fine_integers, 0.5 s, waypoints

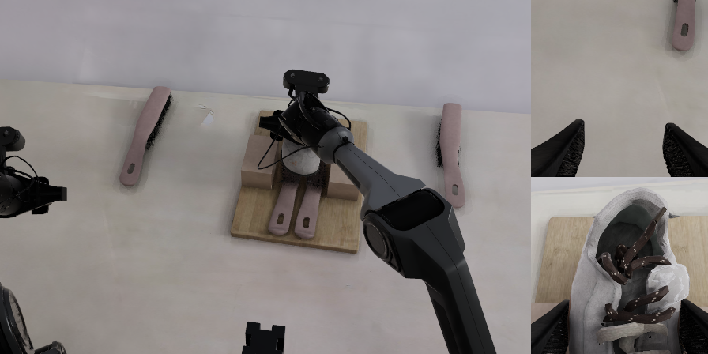R 539 -14 108, 63 3 -78, -1 -100 -5, 70. L 263 403 185, 56 9 -82, 16 -99 0, 53. Camera -222 -38 885, 63 8 -77, 13 -99 0
53909,-1439,10764,-29209,437,-10341,7018,26266,40310,18494,-29495,-2347,-9218,5330

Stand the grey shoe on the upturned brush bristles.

53952,-1675,8503,-29348,295,-10228,2924,26254,40322,18470,-29488,-2355,-9220,5216
